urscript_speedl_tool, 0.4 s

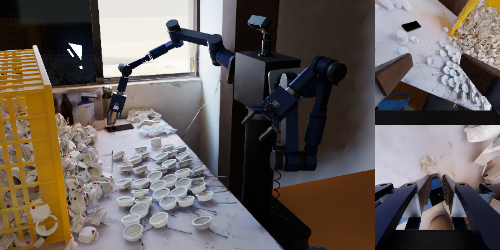R -450 786 2189, -31 94 -13, -94 -32 -9, 19. L 215 476 1237, -72 65 -25, -61 -40 68, 75. Camera 845, 0 34 94, 100 0 0

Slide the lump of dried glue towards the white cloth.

speedl(in_tool([0.029, 0.061, 0.030, -0.12, 0.02, -0.53]), a=5) # right
rq_move(196) # right
speedl(in_tool([0.000, 0.000, 0.000, 0.00, 0.00, 0.00]), a=5) # left
rq_move(1) # left
